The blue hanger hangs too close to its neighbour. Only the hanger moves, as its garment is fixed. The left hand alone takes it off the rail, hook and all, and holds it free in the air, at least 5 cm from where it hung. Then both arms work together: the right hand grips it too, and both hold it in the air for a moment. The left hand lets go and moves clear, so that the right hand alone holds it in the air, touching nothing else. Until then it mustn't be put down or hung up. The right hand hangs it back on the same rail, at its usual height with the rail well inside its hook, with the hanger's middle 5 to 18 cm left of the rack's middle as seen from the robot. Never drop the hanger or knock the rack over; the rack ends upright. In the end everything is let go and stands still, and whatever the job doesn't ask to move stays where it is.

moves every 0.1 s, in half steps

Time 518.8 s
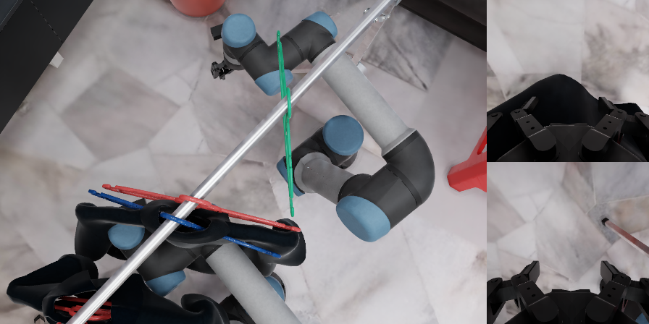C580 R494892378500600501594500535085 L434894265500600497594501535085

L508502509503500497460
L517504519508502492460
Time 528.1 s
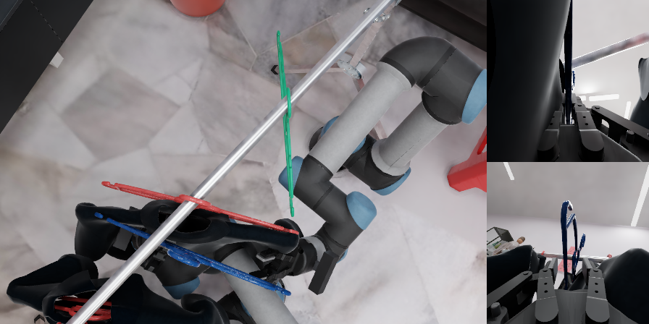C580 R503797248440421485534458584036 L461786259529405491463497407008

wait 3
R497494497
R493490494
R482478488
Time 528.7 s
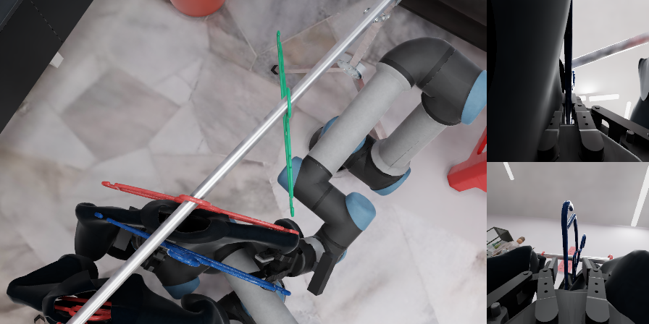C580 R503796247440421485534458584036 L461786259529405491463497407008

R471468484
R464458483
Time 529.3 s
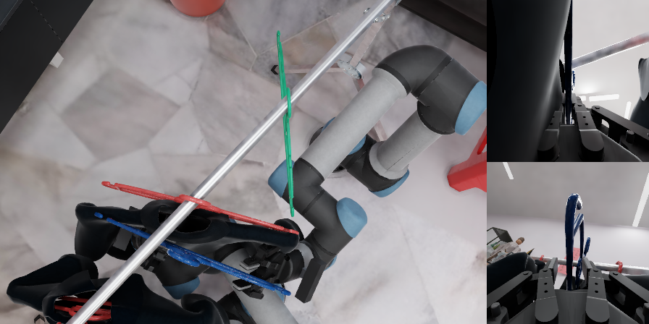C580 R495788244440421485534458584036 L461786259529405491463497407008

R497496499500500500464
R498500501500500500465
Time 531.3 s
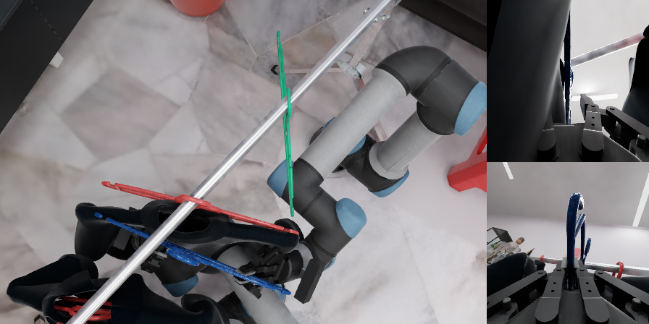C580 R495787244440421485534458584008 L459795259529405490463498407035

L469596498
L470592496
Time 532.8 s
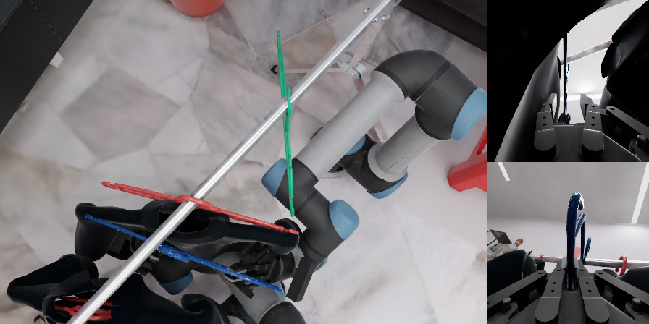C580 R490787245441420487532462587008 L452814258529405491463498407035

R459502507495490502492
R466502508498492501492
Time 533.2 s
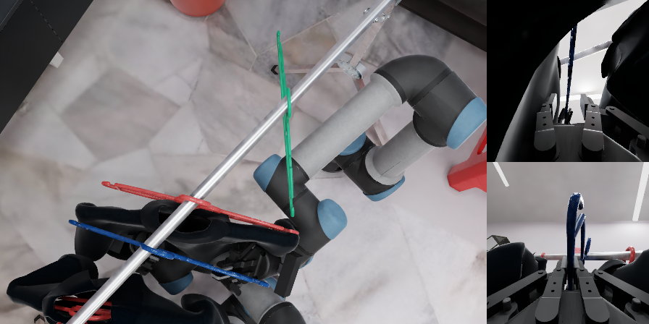C580 R484788246442420485528463589008 L452814258529405491463498407035

R475510509500494500492
R480514509
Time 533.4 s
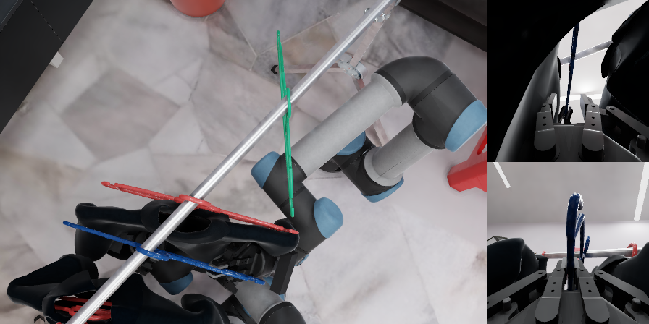C580 R482788247443420484527463589008 L452814258529405491463498407035

R482518510
R487522510
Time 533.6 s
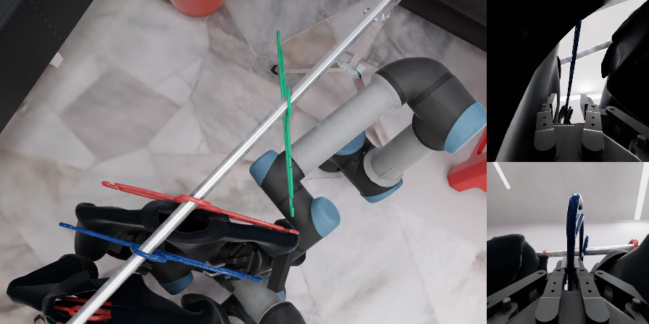C580 R480790248443420484526463589008 L452814258529405491463498407035

R489524509
R493526505
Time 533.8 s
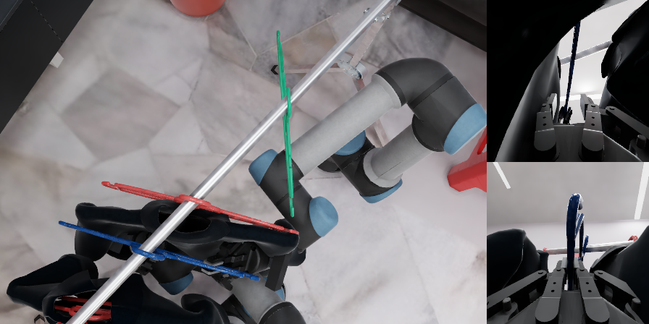C580 R480791248443420484526463589008 L452814258529405491463498407035

R495526504
R498520501
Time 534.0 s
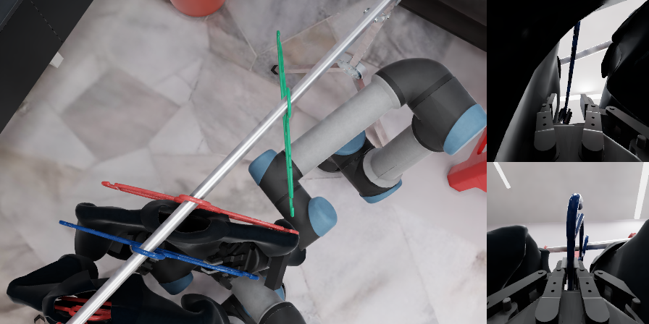C580 R479793248443420484526463589008 L452814258529405491463498407035

R498516501
R498508501
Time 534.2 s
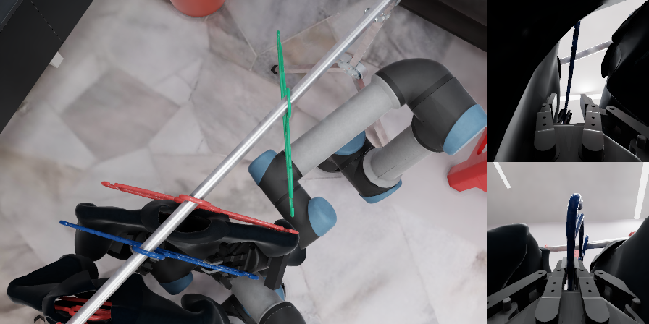C580 R479795249443420484526463589008 L452814258529405491463498407035

R498508501
R498504501
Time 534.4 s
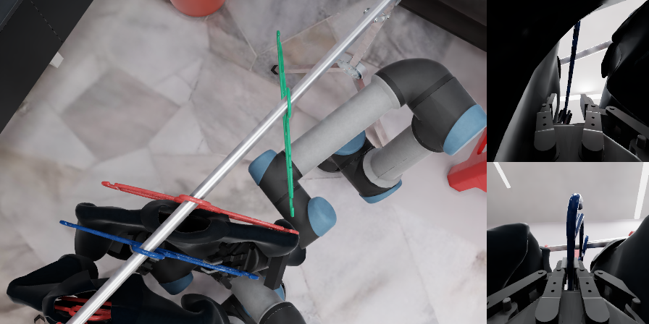C580 R479795249443420484526463589008 L452814258529405491463498407035

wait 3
R496504502
R495506504
R495506504
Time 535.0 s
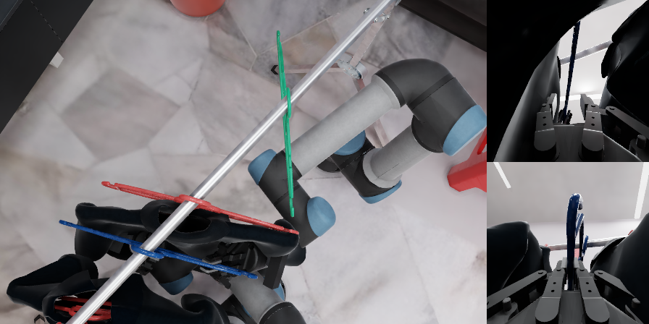C580 R479796249443420484526463589008 L452814258529405491463498407035

R497506503
R499502503500498500527
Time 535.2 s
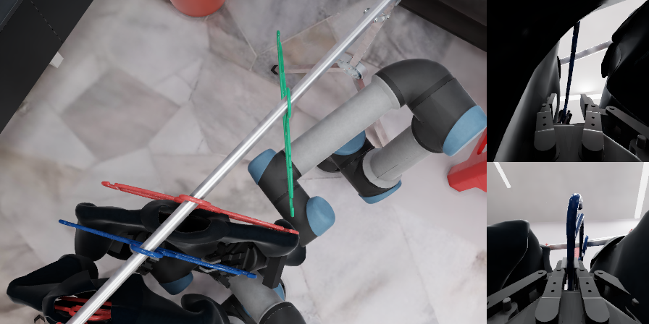C580 R478796249443420484526463589008 L452814258529405491463498407035

R499502503500498500527
R506508504500500500527
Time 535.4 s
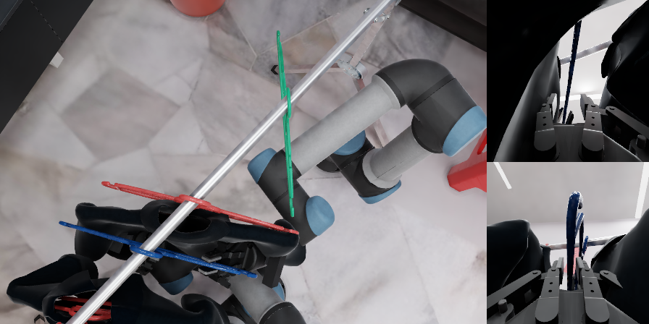C580 R478796249443420483525463589019 L452814258529405491463498407035

R513516505500500500517
R528536514
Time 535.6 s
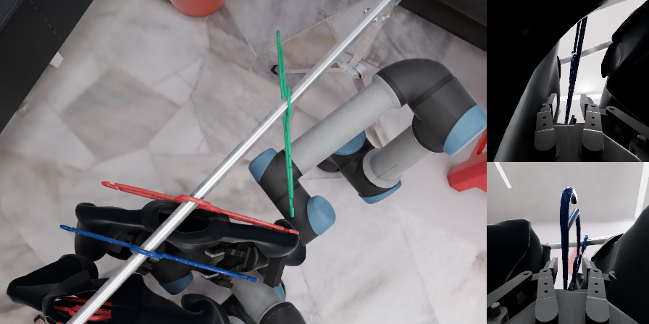C580 R479798250443420483525463589035 L452814258529405491463498407035

R541552524
R556566539
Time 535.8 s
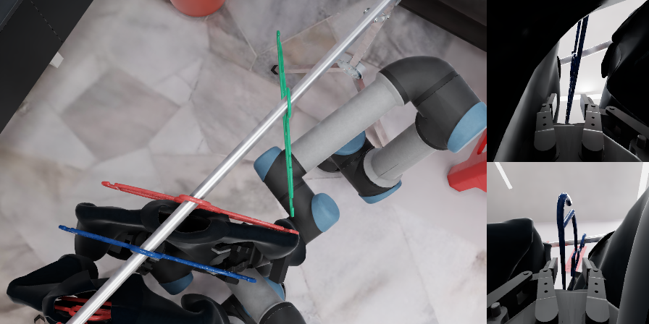C580 R483803252443420483525463589035 L452814258529405491463498407035

R562568547
R560562552
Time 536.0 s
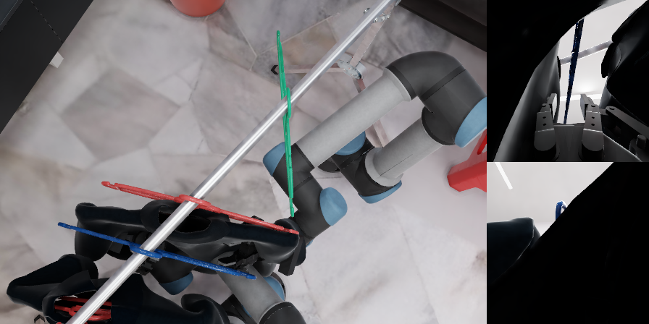C580 R489810256443420483525463589035 L452814258529405491463498407035

R553554551
R537536539
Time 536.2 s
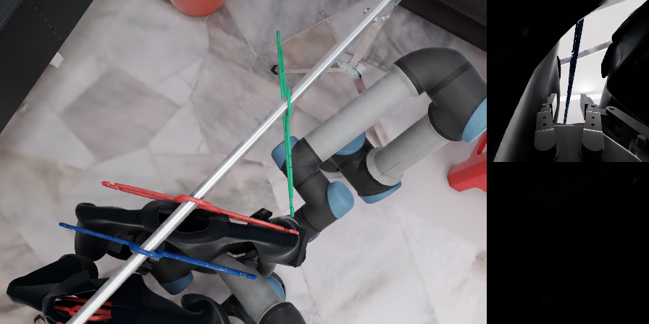C580 R493814261443420483525463589035 L452814258529405491463498407035

R525522528
R512508512
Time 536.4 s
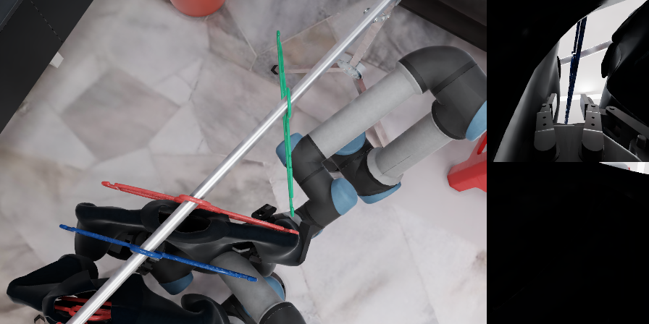C580 R495816263443420483525463589035 L452814258529405491463498407035

R505504507
hold
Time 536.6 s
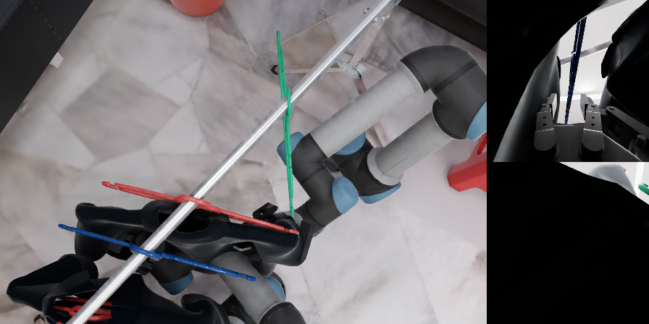C580 R495816263443420483525463589035 L452814258529405491463498407035

hold
hold
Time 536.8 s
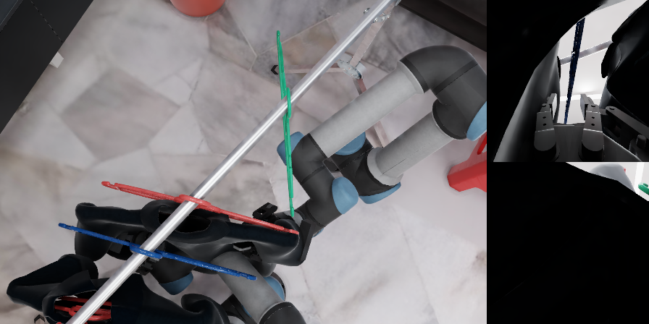C580 R495816263443420483525463589035 L452814258529405491463498407035

hold
hold
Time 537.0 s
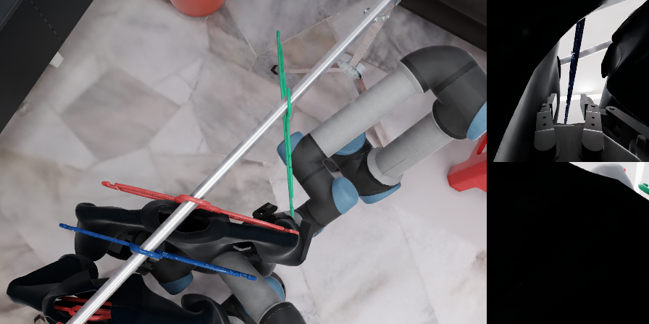C580 R495816263443420483525463589035 L452814258529405491463498407035

hold
hold
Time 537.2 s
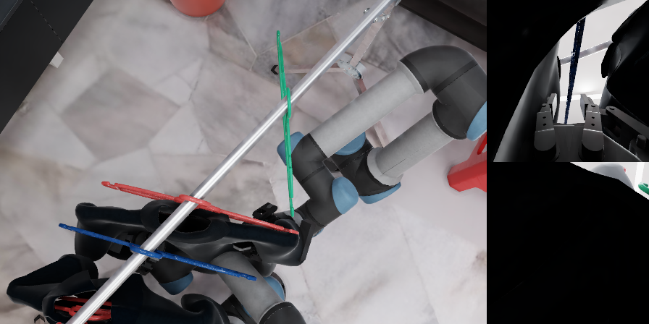C580 R495816263443420483525463589035 L452814258529405491463498407035

hold
hold
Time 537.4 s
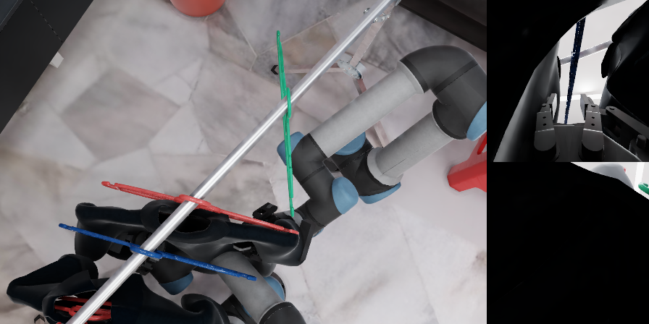C580 R495816263443420483525463589035 L452814258529405491463498407035

hold
hold
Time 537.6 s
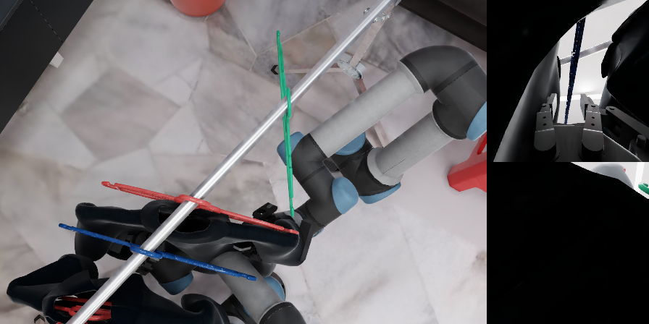C580 R495816263443420483525463589035 L452814258529405491463498407035

done
